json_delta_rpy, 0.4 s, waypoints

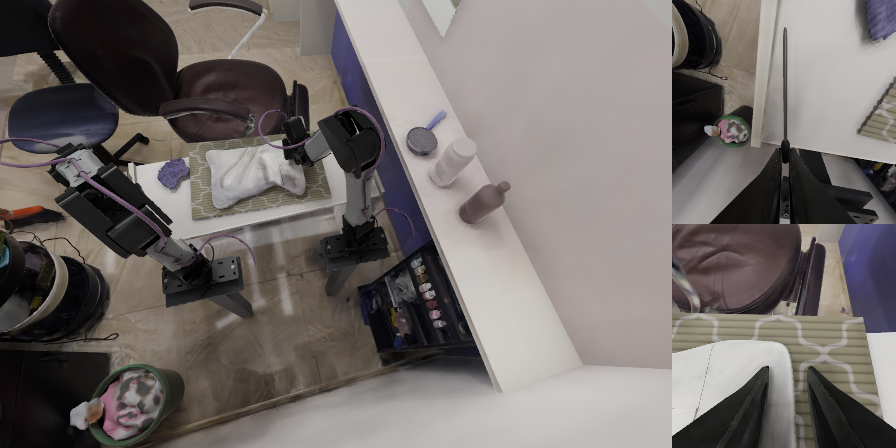R 401 -118 26, 70 1 -71, 0 -100 -1, 34. L 191 366 89, -1 0 -100, 24 -97 -1, 5. Camera -255 7 888, 35 -20 -91, -25 -96 12

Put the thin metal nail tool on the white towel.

{"right": {"position": {"x": 1.9, "y": -4.1, "z": 80.5}, "rotation": {"roll": -0.7, "pitch": -1.0, "yaw": 0.2}, "grip": 0.40}, "left": {"position": {"x": 23.2, "y": -82.0, "z": 0.1}, "rotation": {"roll": -0.2, "pitch": 0.1, "yaw": -8.7}, "grip": 0.00}}
